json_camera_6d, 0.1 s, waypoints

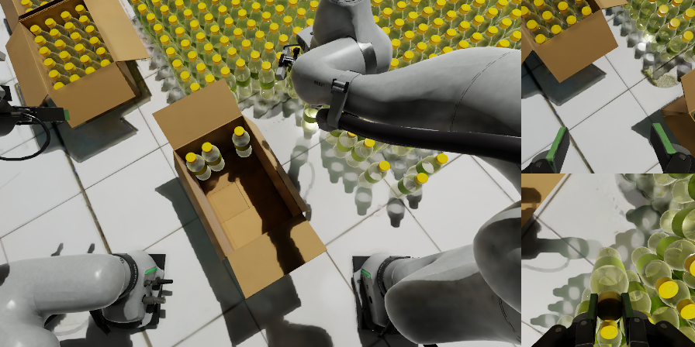R 158 -210 792, 4 29 96, 22 -94 27, 30. L -467 -127 607, 3 -21 98, 100 -1 -4, 91. Camera 929, -4 -28 -96
{"right": {"position": [0.158, -0.210, 0.792], "rotation": [-0.974, -0.201, 0.100, 0.221, -0.937, 0.271], "gripper": 0.030}, "left": {"position": [-0.467, -0.127, 0.607], "rotation": [-0.019, -0.977, -0.213, 0.999, -0.012, -0.035], "gripper": 0.091}}

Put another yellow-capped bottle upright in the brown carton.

{"right": {"position": [0.123, -0.209, 0.726], "rotation": [-0.937, -0.322, 0.135, 0.347, -0.903, 0.253], "gripper": 0.000}, "left": {"position": [-0.467, -0.127, 0.607], "rotation": [-0.019, -0.977, -0.213, 0.999, -0.011, -0.035], "gripper": 0.091}}
